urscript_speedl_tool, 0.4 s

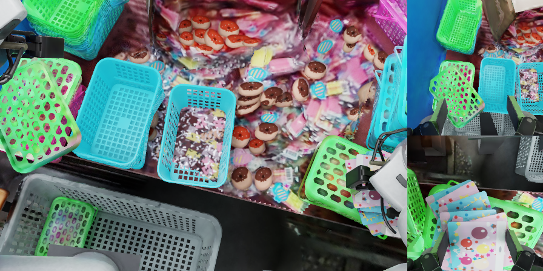R 331 819 136, -2 100 -9, -99 -1 13, 88. L -261 565 315, 4 88 47, 99 1 -12, 88. Camera 954, 0 96 29, 100 0 0

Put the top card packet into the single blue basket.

speedl(in_tool([-0.002, 0.001, 0.001, 0.02, 0.01, 0.00]), a=5) # right
rq_move(41) # right
speedl(in_tool([0.000, 0.000, 0.000, 0.00, 0.00, 0.00]), a=5) # left
rq_move(0) # left
